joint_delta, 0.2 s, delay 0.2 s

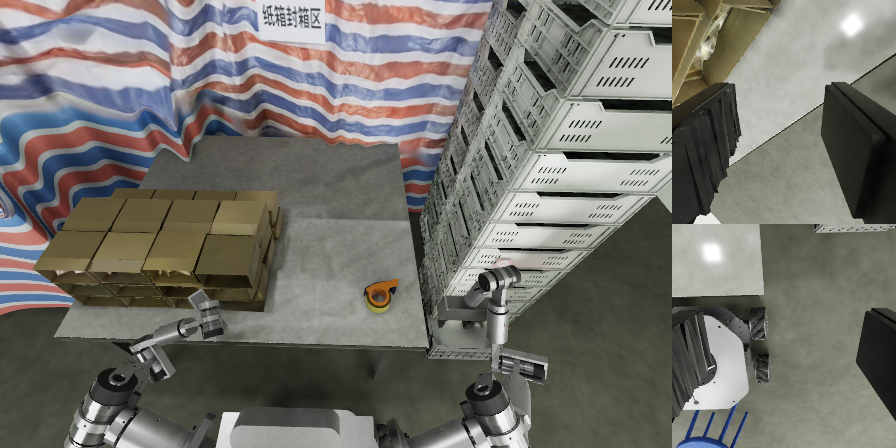R joints 128 -59 -64 -103 43 147 18, 347 -455 207, 2 0 -100, -1 -100 0, 72. L joints 48 78 -53 -116 -27 137 -24, 364 381 155, 25 36 -90, -64 -63 -43, 41. Camera -76 -65 1245, 62 1 -78, 3 -100 1

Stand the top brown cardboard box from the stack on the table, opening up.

R504498499499500502502500 L524473801475744430434499
